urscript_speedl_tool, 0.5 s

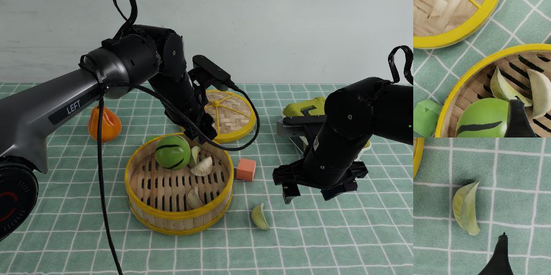R 179 425 318, -2 99 15, 99 0 11, 66. L -16 382 436, 23 92 31, 62 11 -78, 36. Camera 513, 1 68 74, 100 -1 0

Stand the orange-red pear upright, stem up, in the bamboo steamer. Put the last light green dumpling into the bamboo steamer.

speedl(in_tool([0.008, -0.091, 0.000, 0.00, 0.00, 0.00]), a=5) # right
rq_move(90) # right
speedl(in_tool([-0.048, -0.120, -0.012, 0.14, 0.03, -0.42]), a=5) # left
rq_move(118) # left
